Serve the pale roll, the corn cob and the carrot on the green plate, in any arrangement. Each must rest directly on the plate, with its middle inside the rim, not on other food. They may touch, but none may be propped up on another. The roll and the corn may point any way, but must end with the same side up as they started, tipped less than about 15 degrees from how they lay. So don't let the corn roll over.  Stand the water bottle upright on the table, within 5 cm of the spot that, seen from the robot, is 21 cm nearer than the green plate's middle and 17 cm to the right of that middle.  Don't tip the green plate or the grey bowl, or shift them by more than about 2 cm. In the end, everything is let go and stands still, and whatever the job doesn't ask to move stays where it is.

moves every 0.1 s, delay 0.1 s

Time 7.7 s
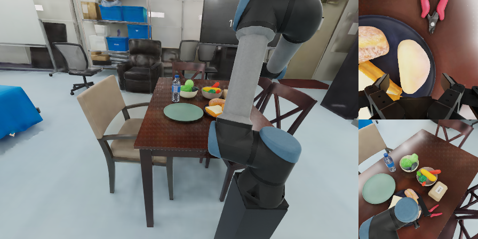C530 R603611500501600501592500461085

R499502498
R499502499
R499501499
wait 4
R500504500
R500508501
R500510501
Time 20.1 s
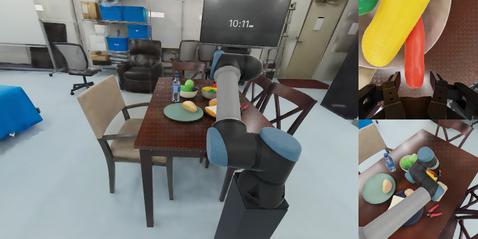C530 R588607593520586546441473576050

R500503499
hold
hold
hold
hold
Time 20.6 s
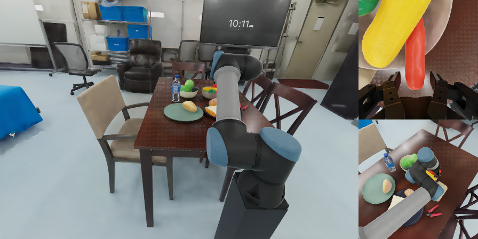C530 R588607593520587546441473576050

R500499500500500500460
R500499500500500500460
R500499500500500500460
R500499500500500500468
R500499500500500500471
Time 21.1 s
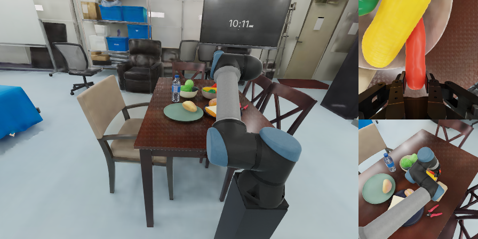C530 R588607593520587546441473576029

R500499500500500500471
R500492501500505500471
R500486502500511500490
R500469503500512500490
R499459503500508500490
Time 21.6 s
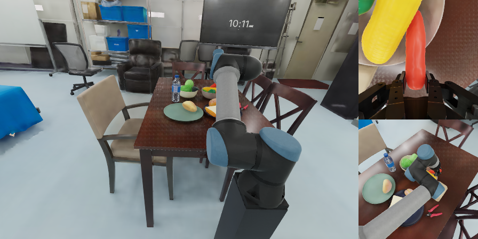C530 R589604593524587544447473581029

R498450502499503500490
R496448500
R490455490499503503490
R483466480498504505490
R472480462497508509490
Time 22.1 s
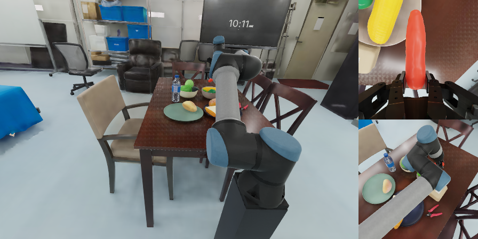C530 R588584592525588541453474584029

R465488451496509512490
R459501440495511514490
R457505439495511515490
R456511437495511515490
R457513437495512515490
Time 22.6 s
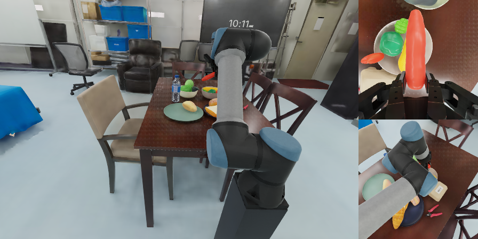C530 R574582572514593532470473591029

R457514437494511515490
R457513437494512515490
R457513437495511515490
R457513437495512514490
R457514437495511514490
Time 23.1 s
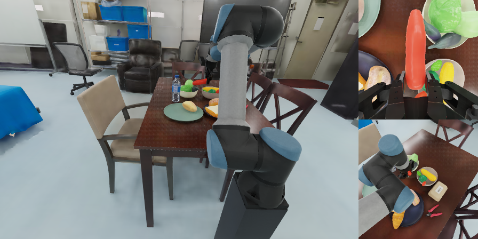C530 R554589540495597522495478597029

R457514437494511515490
R458514437495511515490
R458514437494512515490
R458514437495512515490
R457514437494512515490
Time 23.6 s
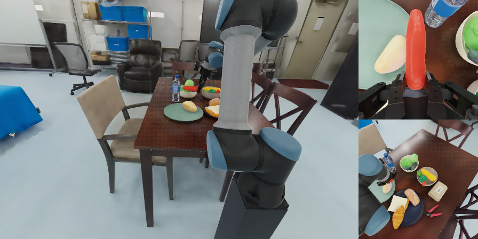C530 R538595515478596517515487598029

R457514437495511515490
R458515438494511514490
R461518441495510514490
R463522445495510513490
R471529456496508510490
